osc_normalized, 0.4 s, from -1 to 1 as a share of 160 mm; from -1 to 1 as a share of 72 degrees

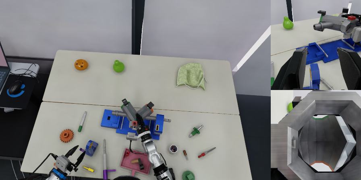R 392 -10 143, 91 42 1, -1 -1 100, 56. L 199 232 211, 85 -51 -9, -51 -86 1, 38. Camera 39 -18 1109, 47 3 -88, 6 -100 0

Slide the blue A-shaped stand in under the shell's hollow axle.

[0.000, 0.000, 0.000, 0.000, 0.000, 0.000, 0.64, -0.118, -0.002, -0.491, 0.122, 0.219, 0.085, 0.13]
